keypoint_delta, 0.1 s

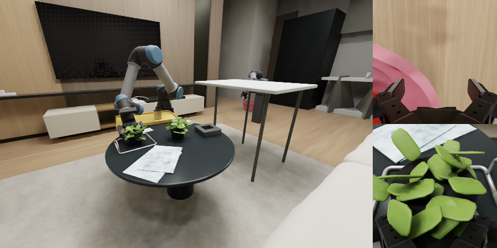R -293 366 777, 42 65 -64, -84 0 -54, 75. L 1204 596 3251, -29 87 41, -49 -50 72, 85. Camera 838, 0 34 94, 100 0 0

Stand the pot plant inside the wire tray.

R500500500509500506493500495 L500500500498497503502502497
